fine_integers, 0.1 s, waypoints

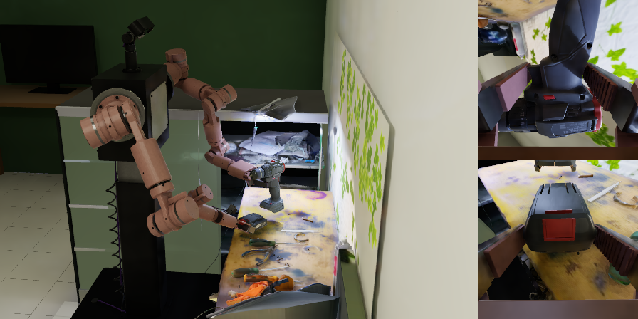R 350 -49 40, 51 67 -54, 79 -61 -1, 76. L 439 71 169, 80 -60 -5, 60 79 8, 63. Camera 508 -1776 931, -10 93 -34, 99 10 0
35003,-4861,3988,-21885,-10650,-11909,7609,43909,7133,16929,5788,15305,-4363,6253

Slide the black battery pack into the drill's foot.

34945,-4786,3983,-21903,-10629,-11924,4544,43861,6971,17011,5827,15253,-4371,3968
